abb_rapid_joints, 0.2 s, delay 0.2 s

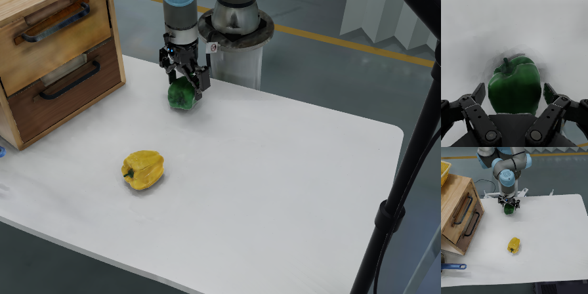R joints 142 -91 -136 -43 90 42, 337 211 41, 0 0 -100, 19 -98 0, 88. Camera 895 1075 929, -42 -54 -73, -79 61 0
MoveAbsJ [141.7,-91.4,-135.9,-43.1,89.9,41.9], vmax, fine, tool0;
g_MoveTo 88.3;

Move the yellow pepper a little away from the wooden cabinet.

MoveAbsJ [141.5,-86.3,-131.0,-53.0,89.9,41.7], vmax, fine, tool0;
g_MoveTo 88.7;
